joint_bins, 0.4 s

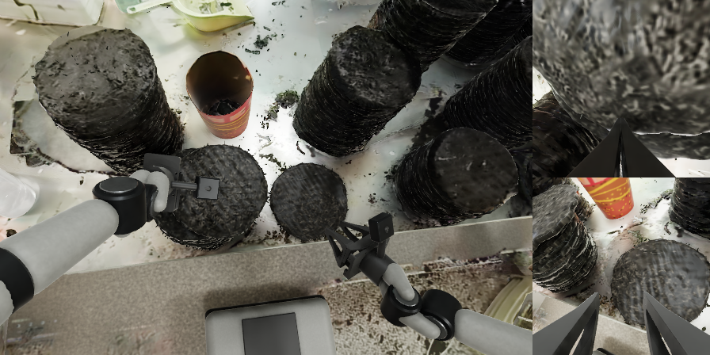R joints -9 73 -62 -122 57 -17 15, 360 -131 163, 76 46 -47, 34 -89 -32, 40. L joints 50 157 53 -115 48 17 -25, 493 204 187, 29 -7 -95, -93 22 -30, 0. Camera 270 70 858, 30 -9 -95, -12 -99 6

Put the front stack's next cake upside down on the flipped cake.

112 130 125 137 39 146 118 113 131 128 125 133 124 122 128 1
